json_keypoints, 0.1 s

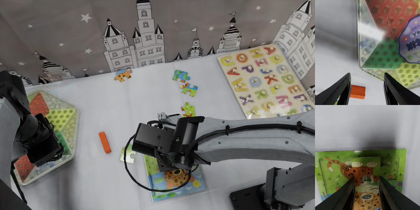R 160 -20 26, 19 -3 -98, -5 -100 2, 38. L 243 280 81, -2 -1 -100, 93 36 -2, 51. Camera 7 67 684, 43 -11 -90, -25 -97 0
{"right": {"points": [137.3, -16.8, 144.2, 161.7, 8.8, 25.9, 159.1, -48.8, 27.0]}, "left": {"points": [244.8, 280.6, 201.4, 275.7, 292.2, 80.8, 209.9, 267.0, 82.1]}}

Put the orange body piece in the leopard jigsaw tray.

{"right": {"points": [137.4, -16.7, 146.9, 161.9, 4.4, 29.1, 160.0, -41.1, 29.3]}, "left": {"points": [244.7, 280.6, 201.4, 275.8, 292.3, 80.8, 210.0, 267.1, 82.0]}}
